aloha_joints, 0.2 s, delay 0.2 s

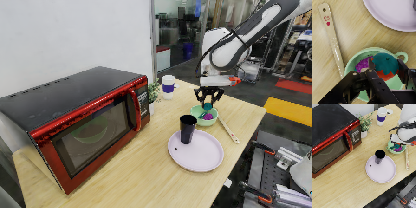R joints -21 -1 10 -143 -1 139 48, 437 -86 145, -9 0 -100, 86 51 -7, 39. Camera 273 581 554, 50 -69 -53, -81 -58 0
[-0.366, -0.013, 0.178, -2.493, -0.025, 2.419, 0.833, 0.44]

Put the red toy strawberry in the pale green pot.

[-0.420, 0.137, 0.136, -2.352, -0.056, 2.484, 0.615, 0.00]
